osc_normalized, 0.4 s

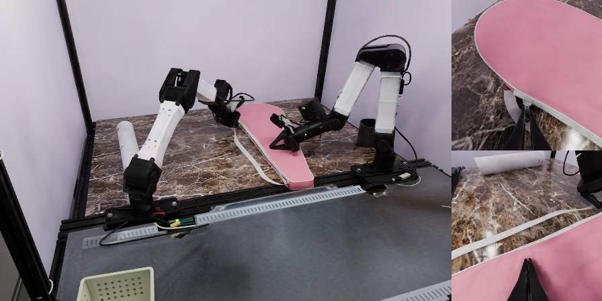R 212 -87 43, 35 78 -52, 91 -41 0, 0. L 476 -26 20, 37 -58 -72, -84 -55 1, 7. Camera -764 375 618, 84 -24 -49, -28 -96 0

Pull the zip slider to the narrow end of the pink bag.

[0.009, 0.008, 0.017, 0.027, -0.016, 0.005, 1.00, -0.290, 0.000, -0.003, 0.003, 0.007, -0.006, 1.00]
